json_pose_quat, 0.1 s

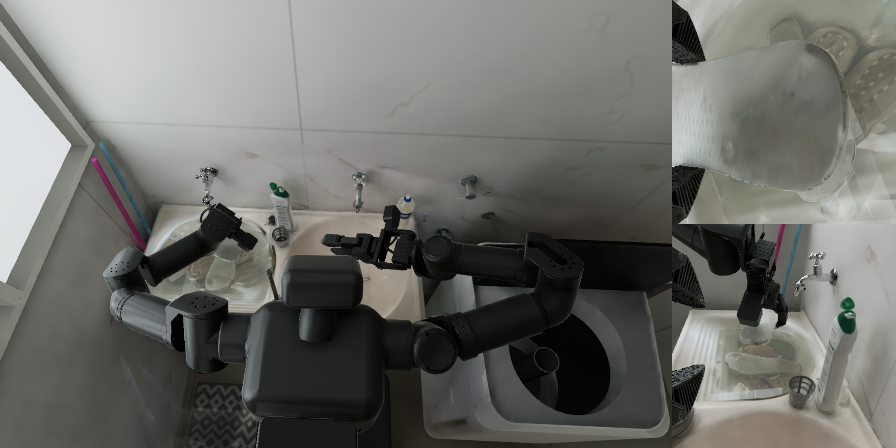R 326 3 312, 27 80 -53, -4 -54 -84, 51. L 434 430 82, 8 45 -89, -93 35 10, 77. Camera -196 -38 1363, 49 1 -87, 4 -100 1
{"right": {"position": [0.326, 0.003, 0.312], "rotation": [0.474, -0.870, 0.086, -0.110], "gripper": 0.051}, "left": {"position": [0.434, 0.430, 0.082], "rotation": [0.162, -0.543, 0.807, 0.168], "gripper": 0.077}}

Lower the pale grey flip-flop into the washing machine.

{"right": {"position": [0.324, 0.009, 0.308], "rotation": [0.474, -0.871, 0.084, -0.104], "gripper": 0.052}, "left": {"rotation": [0.163, -0.543, 0.806, 0.168], "gripper": 0.036}}
